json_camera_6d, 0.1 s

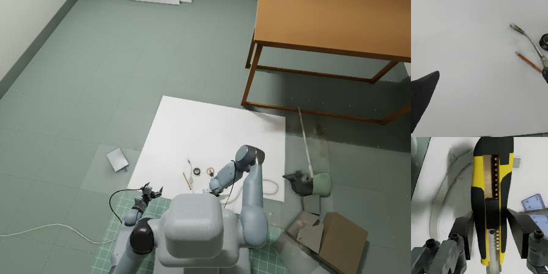R 71 428 1453, 0 43 91, -30 -86 41, 36. L -346 334 1337, 24 -44 87, 96 23 -15, 101. Camera 1569, -1 -43 -90
{"right": {"position": [0.071, 0.428, 1.453], "rotation": [-0.953, 0.277, -0.125, -0.304, -0.862, 0.407], "gripper": 0.036}, "left": {"position": [-0.346, 0.334, 1.337], "rotation": [0.137, -0.867, -0.479, 0.961, 0.234, -0.147], "gripper": 0.101}}

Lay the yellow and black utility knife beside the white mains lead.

{"right": {"position": [0.037, 0.418, 1.445], "rotation": [-0.847, 0.481, -0.224, -0.531, -0.765, 0.365], "gripper": 0.022}, "left": {"position": [-0.346, 0.334, 1.337], "rotation": [0.137, -0.867, -0.479, 0.961, 0.234, -0.147], "gripper": 0.101}}
